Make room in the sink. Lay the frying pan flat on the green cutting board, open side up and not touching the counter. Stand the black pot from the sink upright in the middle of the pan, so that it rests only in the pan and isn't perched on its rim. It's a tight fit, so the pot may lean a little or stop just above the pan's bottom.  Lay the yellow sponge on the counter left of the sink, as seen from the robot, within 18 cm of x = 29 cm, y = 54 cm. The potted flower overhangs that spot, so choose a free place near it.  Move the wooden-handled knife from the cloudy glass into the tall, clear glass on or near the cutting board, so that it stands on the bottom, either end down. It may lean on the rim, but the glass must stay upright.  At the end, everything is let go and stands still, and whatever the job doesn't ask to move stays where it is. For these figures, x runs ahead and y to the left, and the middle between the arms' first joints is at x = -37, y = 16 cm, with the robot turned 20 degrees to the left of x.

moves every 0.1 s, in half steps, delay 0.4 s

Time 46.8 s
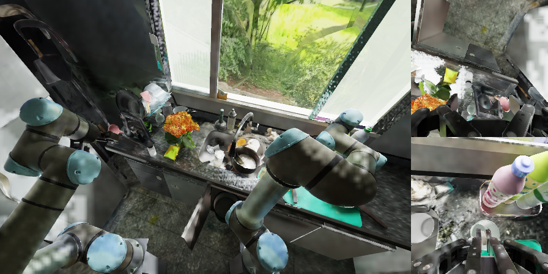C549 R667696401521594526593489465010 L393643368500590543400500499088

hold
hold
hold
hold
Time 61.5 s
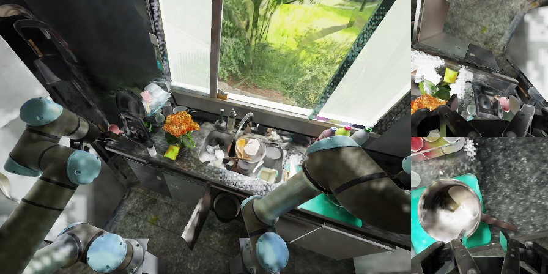C549 R706692330497600503582504443062 L393643368500590543400500499087

done
